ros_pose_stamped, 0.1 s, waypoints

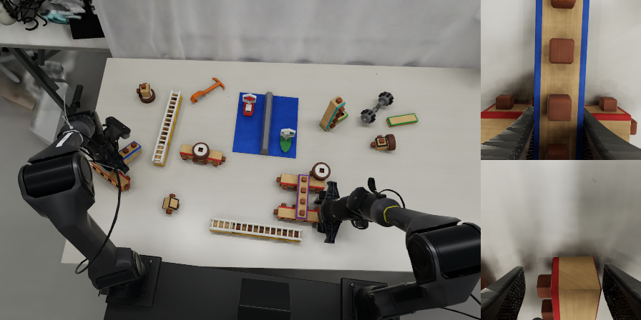R 219 -178 20, 10 26 -96, -99 1 -10, 61. L 290 430 48, -6 3 -100, -50 -86 1, 31. Camera -38 35 950, 39 3 -92, 11 -99 2
right_pose: {position: {x: 0.2190, y: -0.1782, z: 0.0199}, orientation: {x: -0.700, y: 0.700, z: 0.057, w: 0.130}}
right_gripper: {position: 0.0615}
left_pose: {position: {x: 0.2903, y: 0.4300, z: 0.0481}, orientation: {x: -0.965, y: 0.260, z: 0.034, w: 0.005}}
left_gripper: {position: 0.0313}

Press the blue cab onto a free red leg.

right_pose: {position: {x: 0.2190, y: -0.1782, z: 0.0199}, orientation: {x: -0.698, y: 0.703, z: 0.059, w: 0.126}}
right_gripper: {position: 0.0630}
left_pose: {position: {x: 0.2901, y: 0.4320, z: 0.0461}, orientation: {x: -0.964, y: 0.264, z: 0.033, w: 0.009}}
left_gripper: {position: 0.0450}
